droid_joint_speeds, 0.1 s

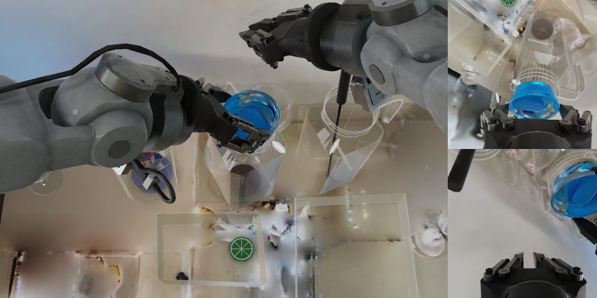R joints -86 -66 43 108 -44 9 12, 576 -81 324, 57 47 -67, -64 77 0, 19. L joints 109 62 -83 -114 45 -23 13, 463 -79 280, 34 -55 -77, 77 63 -11, 83. Camera 115 -36 962, 40 -1 -92, -2 -100 0

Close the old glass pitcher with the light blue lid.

[0.00, 0.00, 0.00, 0.00, 0.00, 0.00, 0.00, 0.78, 0.02, -0.02, 0.02, 0.02, 0.06, 0.00, -0.03, 0.21]
